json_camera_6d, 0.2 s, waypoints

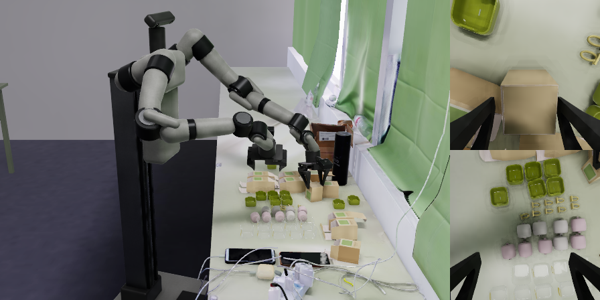R 144 60 1706, 6 62 78, 99 3 -11, 84. L 347 134 1915, 9 99 11, -94 12 -32, 58. Base. Camera 844, 0 -94 -34
{"right": {"position": [0.144, 0.060, 1.706], "rotation": [0.090, -0.786, 0.612, 0.994, 0.032, -0.105], "gripper": 0.084}, "left": {"position": [0.347, 0.134, 1.915], "rotation": [0.332, 0.074, -0.940, -0.939, 0.120, -0.322], "gripper": 0.058}, "base": [0.000, 0.000, 0.000]}

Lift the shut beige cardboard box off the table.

{"right": {"position": [0.145, 0.060, 1.706], "rotation": [0.090, -0.786, 0.612, 0.994, 0.032, -0.105], "gripper": 0.084}, "left": {"position": [0.346, 0.138, 1.914], "rotation": [0.330, 0.071, -0.941, -0.940, 0.116, -0.321], "gripper": 0.046}, "base": [0.000, 0.000, 0.000]}
